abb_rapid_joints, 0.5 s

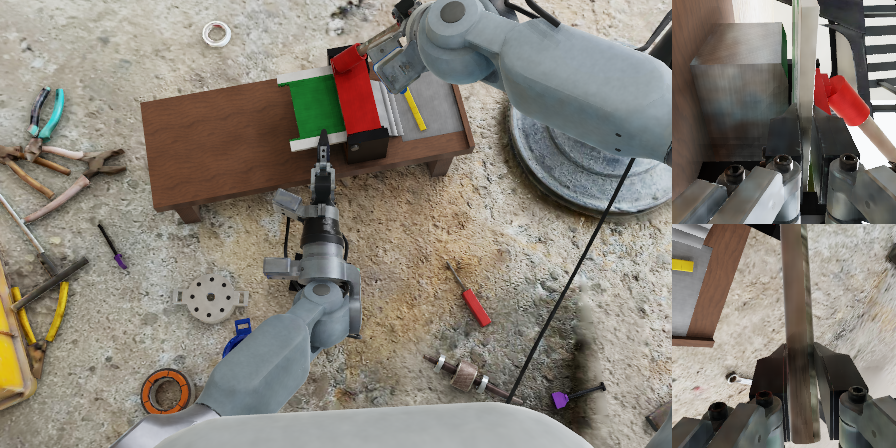R joints 16 55 -70 81 -19 -22 -43, 682 -128 325, 61 8 -79, 64 55 54, 15. L joints 54 -87 17 -54 -122 -33 39, 563 3 198, 100 -6 1, -1 -1 100, 6. Camera 104 7 1197, 29 -2 -96, -5 -100 0
T_ROB_R: MoveAbsJ [16.1,55.4,-70.1,81.3,-18.9,-22.3,-42.8], vmax, fine, tool0;
T_ROB_R: g_MoveTo 15.0;
T_ROB_L: MoveAbsJ [54.2,-86.6,17.3,-54.5,-121.7,-33.2,39.4], vmax, fine, tool0;
T_ROB_L: g_MoveTo 5.9;

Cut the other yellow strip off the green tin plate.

T_ROB_R: g_MoveTo 0.0;
T_ROB_L: MoveAbsJ [54.1,-86.4,17.7,-54.7,-121.8,-32.4,38.8], vmax, fine, tool0;
T_ROB_L: g_MoveTo 0.0;
